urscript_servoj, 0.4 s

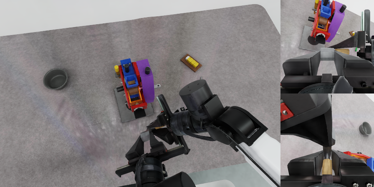R joints 28 83 77 -52 -32 99, 264 -49 231, 14 68 -72, 84 30 45, 15. L joints -74 94 89 -54 -50 102, 239 -29 262, 81 -11 -57, 13 -92 37, 25. Camera 162 1 748, 38 -6 -92, -16 -99 0
servoj([0.4936, 1.4556, 1.3355, -0.8999, -0.5544, 1.7285]) # right
rq_move(214) # right
servoj([-1.2879, 1.6487, 1.5603, -0.9445, -0.8695, 1.7879]) # left
rq_move(186) # left

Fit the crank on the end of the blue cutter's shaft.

servoj([0.4969, 1.4535, 1.3352, -0.9002, -0.5517, 1.7318]) # right
rq_move(255) # right
servoj([-1.2891, 1.6533, 1.5670, -0.9513, -0.8768, 1.7849]) # left
rq_move(149) # left
